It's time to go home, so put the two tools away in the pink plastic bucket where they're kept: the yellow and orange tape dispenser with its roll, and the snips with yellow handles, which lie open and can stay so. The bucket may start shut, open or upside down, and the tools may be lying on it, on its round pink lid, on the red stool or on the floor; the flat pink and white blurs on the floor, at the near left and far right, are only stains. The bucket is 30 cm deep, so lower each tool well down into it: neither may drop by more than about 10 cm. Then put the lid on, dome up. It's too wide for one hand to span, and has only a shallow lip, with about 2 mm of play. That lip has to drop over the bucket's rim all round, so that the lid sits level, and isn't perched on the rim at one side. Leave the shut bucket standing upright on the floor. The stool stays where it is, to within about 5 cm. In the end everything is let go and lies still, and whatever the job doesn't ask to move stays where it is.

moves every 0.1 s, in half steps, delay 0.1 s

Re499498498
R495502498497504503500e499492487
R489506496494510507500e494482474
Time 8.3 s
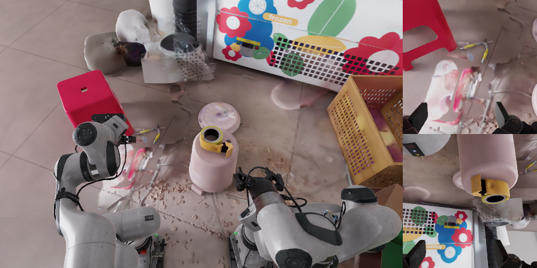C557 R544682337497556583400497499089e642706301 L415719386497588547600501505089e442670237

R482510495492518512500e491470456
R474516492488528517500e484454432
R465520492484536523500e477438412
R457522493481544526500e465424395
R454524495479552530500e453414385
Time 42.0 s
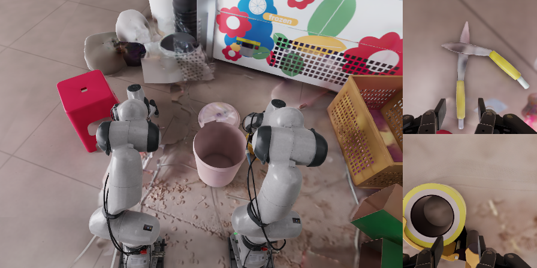C557 R593795430501600500589499454050e568654343 L417806462499600499536500407047e437675364

R509550529500504504500 L508544512
R504546518500504504500 L507534510
R502544514503504505500 L506526508
R500538513504504505500 L508520507502500495500
R500534513506504504500 L508516507502500495500
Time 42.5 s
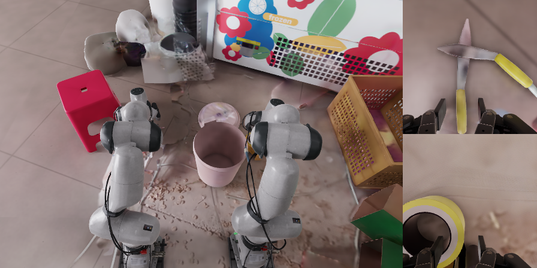C557 R595803434502600497588497453050e568659350 L417813463497600499535500406047e438680367

R499530512507502506500 L507514506502500495500
R497526512507502506500 L507512506501500493500
R497524512507502506500 L507514506501500493500
R497522512507502506500 L507514506501500493500
R494522511507500506500 L507514506501500493500
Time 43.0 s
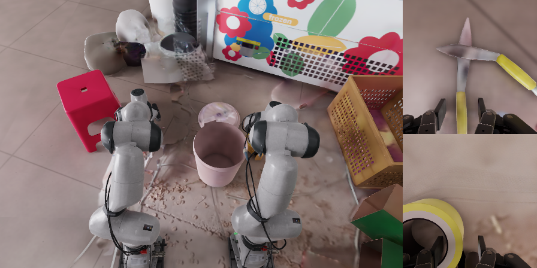C557 R596807434502600497588497452050e569661353 L417815463497600499535500406047e438681368

R494522511507500506500 L509514505501500493500
R494516511507500506500 L509510505501500493500
R494510511507500506500 L509508505502500495500
R494506511505500506500 L509506505502500495500
R494504511505500506500 L509504505501500493500
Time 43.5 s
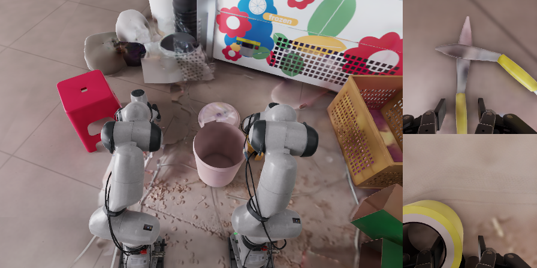C557 R596810434503600497588496452050e569662355 L417816463497600499535500406047e438682368

R493504510505500506500 L509504505501500493500
R493504508505500506500 L506504504502500495500
R496504506504498505500 L503504503
R500502504 L503502501
hold
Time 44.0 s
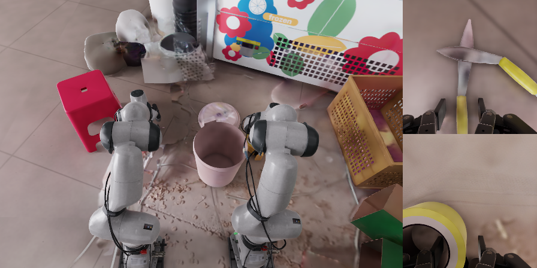C557 R595810435500600499588499452050e569663355 L418817464499600500536500407047e437682368

hold
hold
hold
hold
hold
